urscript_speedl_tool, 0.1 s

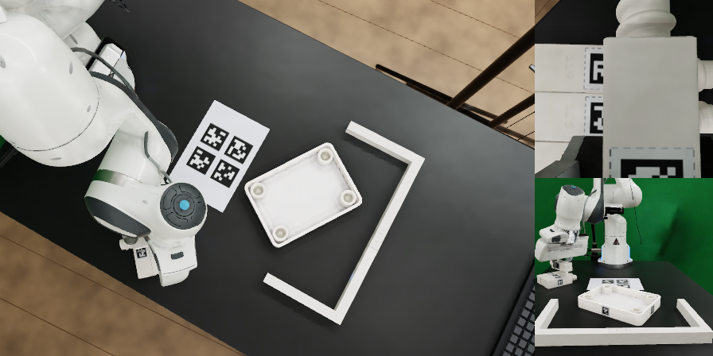R -213 981 60, -35 93 -9, -25 0 97, 31. Camera 1058, 1 98 18, 100 -1 0

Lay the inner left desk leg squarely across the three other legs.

speedl(in_tool([-0.009, -0.004, 0.017, 0.00, 0.00, 0.00]), a=5)
rq_move(167)
